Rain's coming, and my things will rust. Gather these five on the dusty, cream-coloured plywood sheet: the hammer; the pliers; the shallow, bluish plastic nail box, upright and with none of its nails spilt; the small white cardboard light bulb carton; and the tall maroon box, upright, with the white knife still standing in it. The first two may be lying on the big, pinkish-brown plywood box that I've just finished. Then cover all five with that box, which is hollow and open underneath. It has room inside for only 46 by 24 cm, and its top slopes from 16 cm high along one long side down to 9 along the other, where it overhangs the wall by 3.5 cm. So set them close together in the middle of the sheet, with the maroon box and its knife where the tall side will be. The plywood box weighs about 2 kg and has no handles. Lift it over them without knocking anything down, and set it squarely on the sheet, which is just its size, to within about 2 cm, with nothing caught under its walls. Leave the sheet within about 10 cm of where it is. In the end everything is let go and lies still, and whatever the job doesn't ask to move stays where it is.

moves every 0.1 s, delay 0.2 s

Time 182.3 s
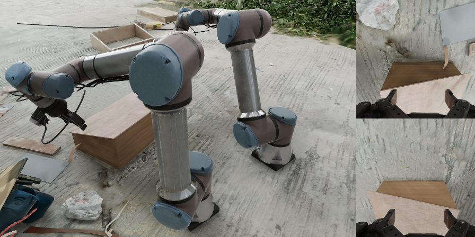C533 R490652607473587458584500445087 L404652473528587541416501555087

hold
hold
hold
hold
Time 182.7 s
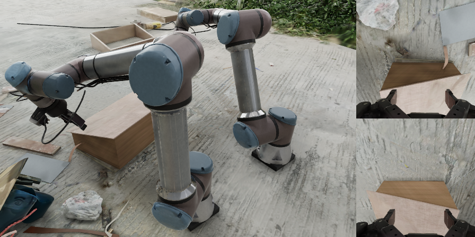C533 R490652608473587458584500445087 L404652473528587541416501555087

hold
hold
hold
hold
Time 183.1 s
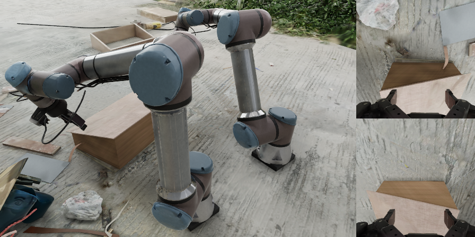C533 R490652608473587458584500445087 L404652473528587541416501555087

done
